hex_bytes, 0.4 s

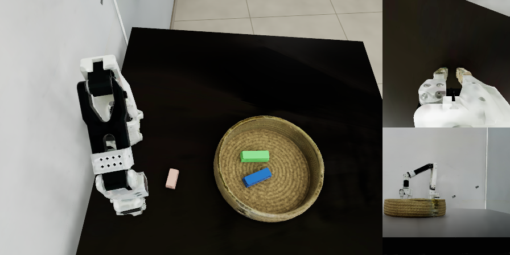R -108 526 98, 0 100 1, -22 -1 97, 13. Camera 540, -1 89 46, 100 1 0

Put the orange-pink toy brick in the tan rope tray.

6A18267F4813805464E01
